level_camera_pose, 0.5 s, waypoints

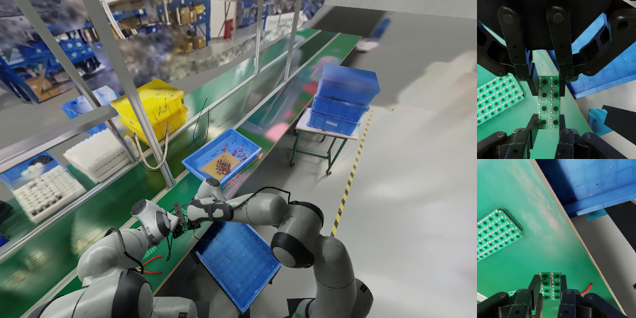R -259 1018 442, -42 88 -21, 44 -1 -90, 28. L -304 1023 420, 25 96 12, 44 0 -90, 28. Camera 1326, 1 73 68, 100 -1 0
R435754360458588479544499410028 L424756355525596512544500410028

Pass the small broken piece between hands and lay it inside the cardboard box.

R435754361458588479545500411056 L424756355525596512544500410012
